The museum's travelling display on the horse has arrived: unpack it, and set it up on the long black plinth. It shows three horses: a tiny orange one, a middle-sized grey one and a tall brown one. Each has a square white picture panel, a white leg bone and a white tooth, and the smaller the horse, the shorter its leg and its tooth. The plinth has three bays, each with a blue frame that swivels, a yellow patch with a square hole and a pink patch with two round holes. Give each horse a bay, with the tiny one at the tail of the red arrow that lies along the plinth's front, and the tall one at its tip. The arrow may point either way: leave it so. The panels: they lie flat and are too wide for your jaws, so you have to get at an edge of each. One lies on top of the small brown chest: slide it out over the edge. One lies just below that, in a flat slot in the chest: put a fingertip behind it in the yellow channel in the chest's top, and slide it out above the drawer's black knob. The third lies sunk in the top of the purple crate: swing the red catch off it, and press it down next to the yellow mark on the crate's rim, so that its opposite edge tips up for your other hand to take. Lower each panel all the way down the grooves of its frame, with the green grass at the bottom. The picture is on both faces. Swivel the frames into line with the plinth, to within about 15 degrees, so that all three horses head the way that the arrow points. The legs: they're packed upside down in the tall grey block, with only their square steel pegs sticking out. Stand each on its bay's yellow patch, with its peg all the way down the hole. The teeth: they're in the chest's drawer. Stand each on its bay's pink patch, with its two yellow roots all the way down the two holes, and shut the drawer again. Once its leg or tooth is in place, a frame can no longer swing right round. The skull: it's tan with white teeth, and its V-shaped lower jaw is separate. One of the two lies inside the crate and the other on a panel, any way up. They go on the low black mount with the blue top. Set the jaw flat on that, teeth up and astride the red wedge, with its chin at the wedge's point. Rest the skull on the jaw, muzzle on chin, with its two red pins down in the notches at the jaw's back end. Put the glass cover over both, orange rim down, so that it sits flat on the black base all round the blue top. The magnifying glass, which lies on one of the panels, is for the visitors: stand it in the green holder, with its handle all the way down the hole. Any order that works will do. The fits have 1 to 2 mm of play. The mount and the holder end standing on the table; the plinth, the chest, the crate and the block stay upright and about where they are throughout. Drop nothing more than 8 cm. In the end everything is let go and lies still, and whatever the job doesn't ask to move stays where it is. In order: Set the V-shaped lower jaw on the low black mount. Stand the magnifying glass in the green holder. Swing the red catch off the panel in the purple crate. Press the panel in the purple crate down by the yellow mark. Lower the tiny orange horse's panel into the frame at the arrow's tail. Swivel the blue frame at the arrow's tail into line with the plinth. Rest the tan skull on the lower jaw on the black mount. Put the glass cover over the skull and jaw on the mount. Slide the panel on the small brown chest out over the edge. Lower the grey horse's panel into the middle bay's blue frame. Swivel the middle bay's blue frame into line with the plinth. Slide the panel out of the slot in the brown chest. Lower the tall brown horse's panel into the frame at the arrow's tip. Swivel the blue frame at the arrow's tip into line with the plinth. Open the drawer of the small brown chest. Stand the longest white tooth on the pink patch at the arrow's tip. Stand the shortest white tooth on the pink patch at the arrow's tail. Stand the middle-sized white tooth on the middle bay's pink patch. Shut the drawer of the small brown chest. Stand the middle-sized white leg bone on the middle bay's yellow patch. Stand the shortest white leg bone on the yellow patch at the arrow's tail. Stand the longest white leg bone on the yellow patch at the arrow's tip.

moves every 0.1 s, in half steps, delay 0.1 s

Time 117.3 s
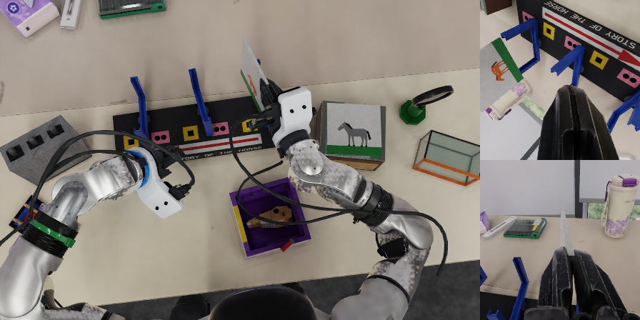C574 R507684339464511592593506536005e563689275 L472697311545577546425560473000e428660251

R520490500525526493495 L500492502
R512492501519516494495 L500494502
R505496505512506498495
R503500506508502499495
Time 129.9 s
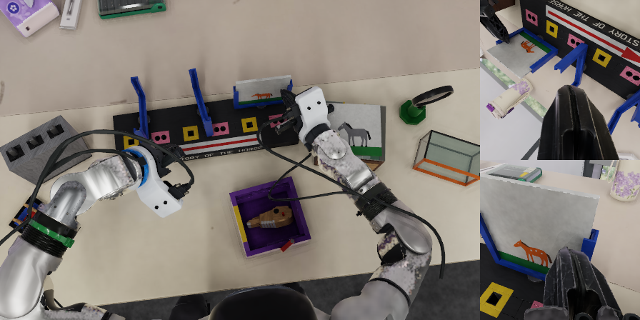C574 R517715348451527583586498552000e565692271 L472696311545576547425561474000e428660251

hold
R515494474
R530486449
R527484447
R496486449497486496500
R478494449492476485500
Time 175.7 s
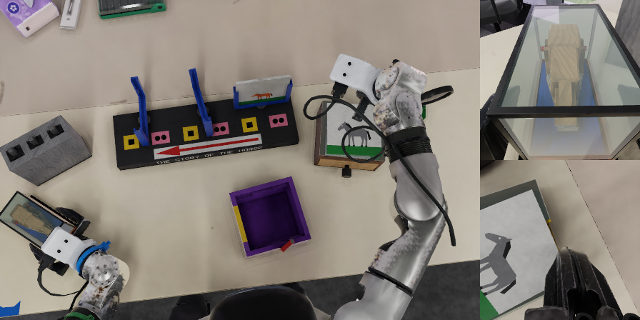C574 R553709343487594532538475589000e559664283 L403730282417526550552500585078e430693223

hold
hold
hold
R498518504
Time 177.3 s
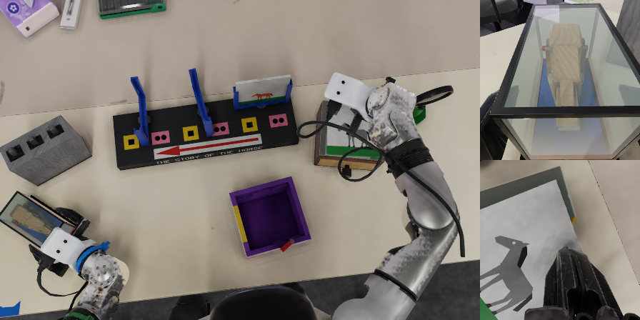C574 R553718339489594533538474589000e565666280 L403730282417526550552500586079e429693223

R497506477
R496506481
R496506487
R497506492
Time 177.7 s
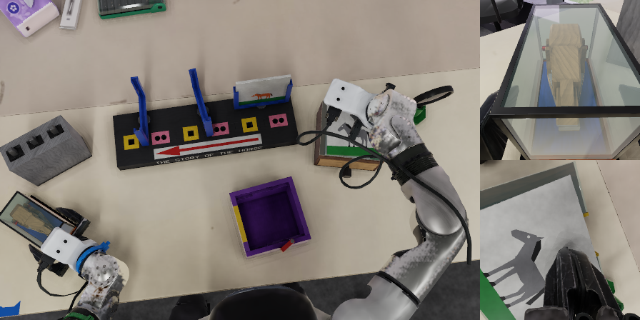C574 R553718336489594533538473589000e567666278 L403730282417526550552500586079e429693223

R497506494
R497506494
R499506494
R499506496
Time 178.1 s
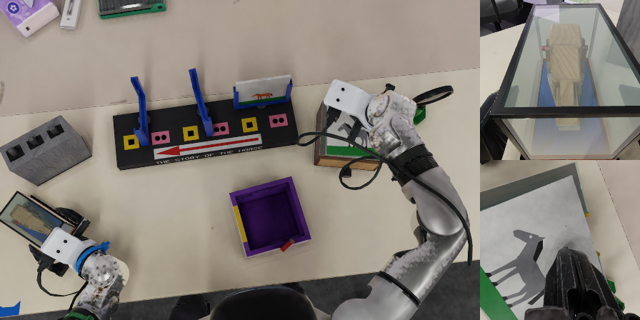C574 R552718336488594533538473588000e567666278 L403730282417526550552500586079e429693223

R499506496
R499506496
R499506496
R499504496
R499504496
R499504496
R499504496
R498504498
R500504498
R500504498
R500504498
R500504498
R498504498
R501482494 L500474500
R503460492 L500450500
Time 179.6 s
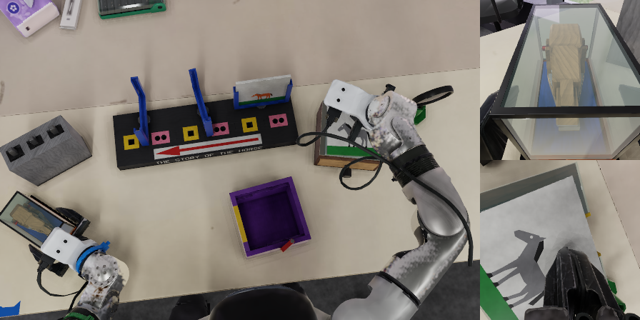C574 R552718335488594532539474589000e568665277 L403729282417526550552500586079e429692223

R505440495 L502434500
R511422505508502497500 L504432502
R529444508520504486500 L504456502
R545468508528506473500 L504480502
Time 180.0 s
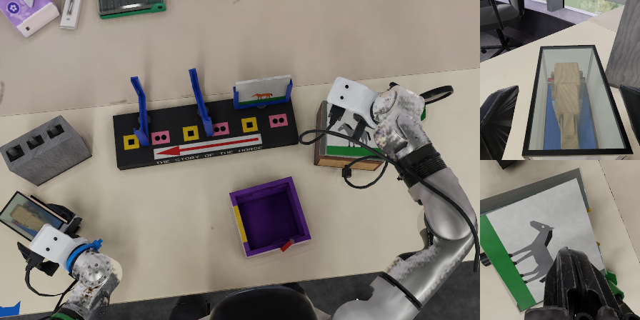C574 R552711332487595529538478590000e569662276 L403718282417525550552501585079e426684222

R549486508536506468529
R545492508540504469529 Le503508492
R540492505544502471520 Le503510492
R537484507546500471500
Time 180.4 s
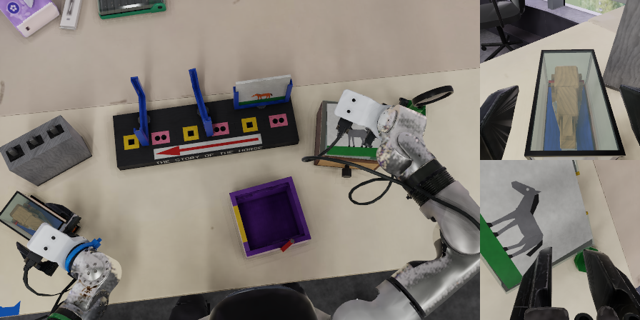C574 R561712331504590543536458584026e574661271 L403718281417527549551500586079e425682222

R534482504546500473500 L501494506
R534480502546500473500
R533480496548498474500
R531480494548496474500
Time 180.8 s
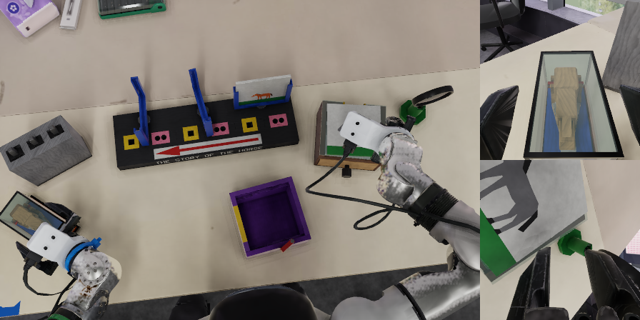C574 R567714328517577561527437573027e578663265 L403717282417527550551500586079e426683222

R530482488548494474500
R528482485548494474500
R527484479547492476500
R521488474545490475500
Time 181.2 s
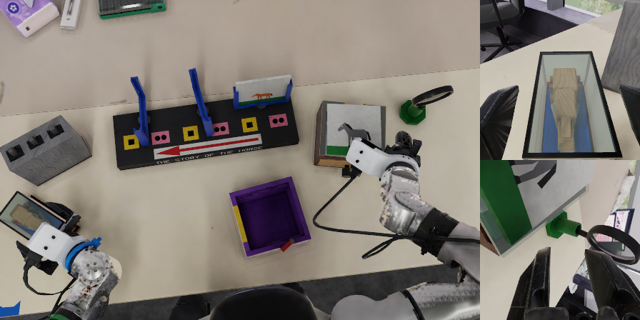C574 R573716323526559576515419557027e581664259 L403717282417526550551500586079e426683222

R513496463545486477500
R501502458547482480500
R486502450546478486500 Le503508492
R474498450548476490500 Le505510491
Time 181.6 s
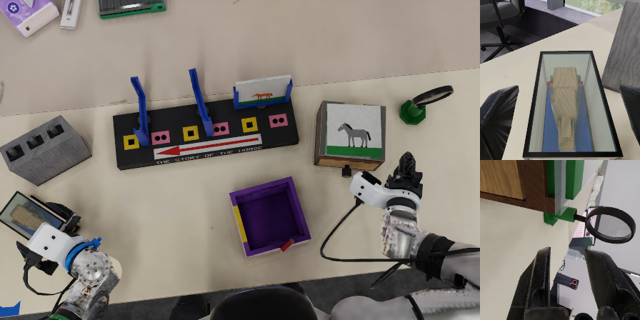C574 R576720315526538589501408539027e583667256 L403717281417527550551500586079e426684221

R475490471535482496500
R473486476532482498500 L500496502
R473482476532482498500
R469490470528482499500e504532482
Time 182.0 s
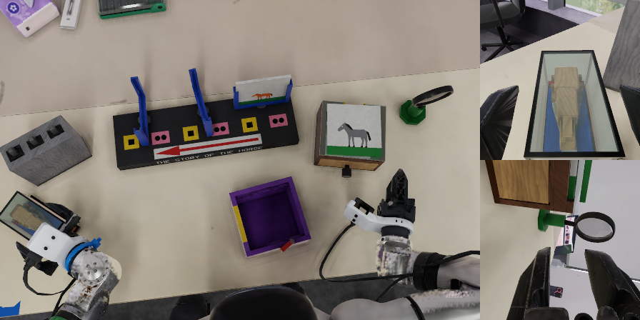C574 R572721308517521596496402522027e584672254 L403717281417527549551500586079e426684220

R480486483520488499500e504520484
R480476498522490501500
R475474503524490501500
R477484493520490500500
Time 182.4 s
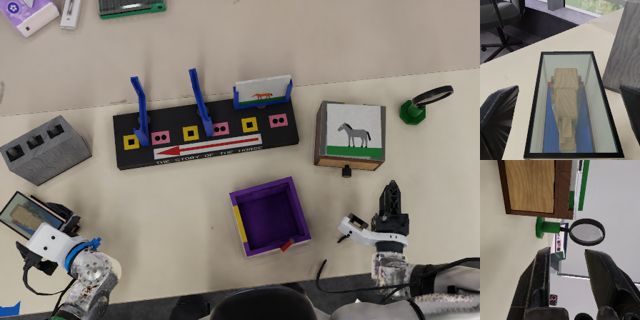C574 R568721304511512599496401513027e584676252 L403717281417526550551500586079e426685220

R481486494516492500500
R485488492514492500500
R485490492514492500500
R485490490514492500500e502518480
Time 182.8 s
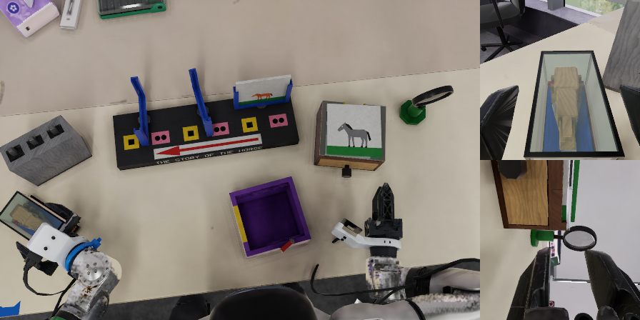C574 R565721303508506600498400506027e584679252 L403717281417527550551500586079e426685220

R485490492512492499500e503518478 Le505510493
R490480503514494500500 Le505510493
R491476511514494500500
R496486503508496497500 L500494504
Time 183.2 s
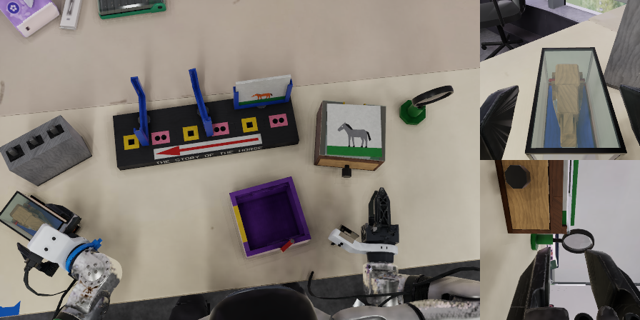C574 R563721301505503600499400503027e584682249 L403718281417527549551500586079e427686219

R496490501506496499500
R498490500504498499500
R498490500
R498492500
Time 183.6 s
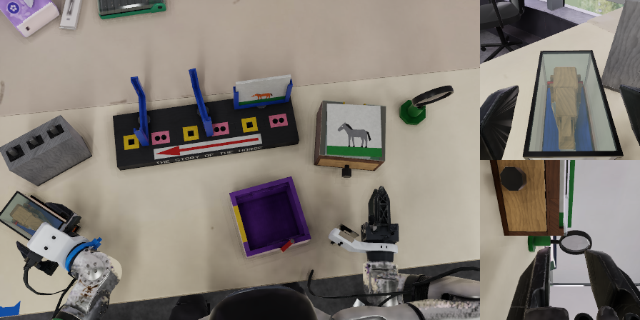C574 R563721301505501600498400502027e584682249 L403717282417527550552500586079e427686219

R498494500
R500496500
hold
hold
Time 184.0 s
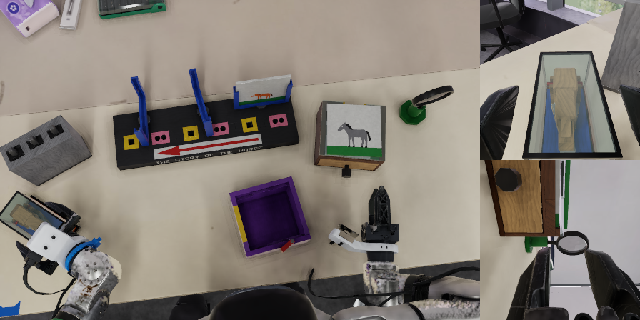C574 R563720301504500600498400500027e584682249 L403717282417526550552500586079e427686219

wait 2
R502500518
R502500532502498500500
R505498539
R504500529
